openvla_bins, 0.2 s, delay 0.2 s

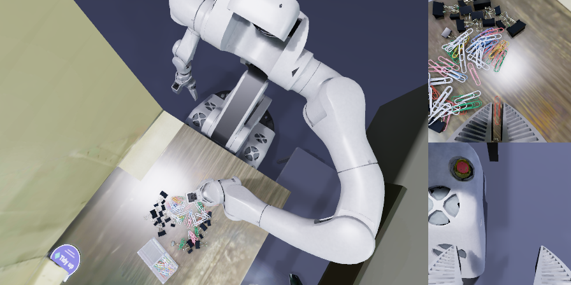R -163 -298 1357, -5 26 96, -83 -54 10, 119. L -65 226 988, -30 25 92, -25 -95 18, 13. Base. Camera 1047, 0 -18 -98

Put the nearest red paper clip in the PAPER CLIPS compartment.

128 128 128 128 128 128 253 126 129 134 128 128 128 30 128 128 128
